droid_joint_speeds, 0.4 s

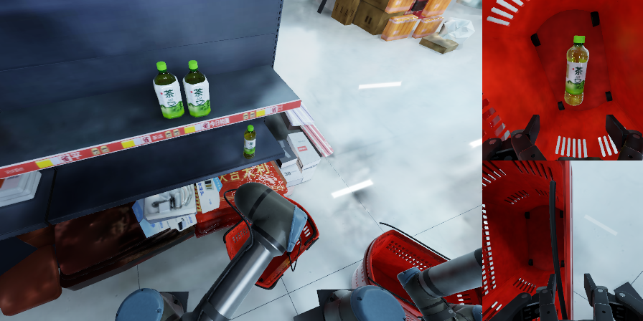R joints -162 -136 -143 17 97 57, 19 -695 435, 13 -10 -99, -77 62 -16, 42. L joints -131 -164 -89 -28 102 24, 376 -133 244, -1 25 -97, -92 -38 -9, 88. Camera -63 72 1517, 63 -3 -78, -2 -100 3

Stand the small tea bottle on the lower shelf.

[0.00, 0.00, 0.00, 0.00, 0.00, 0.00, 0.52, -0.06, -0.43, 0.42, -0.02, 0.02, 0.05, 0.00]
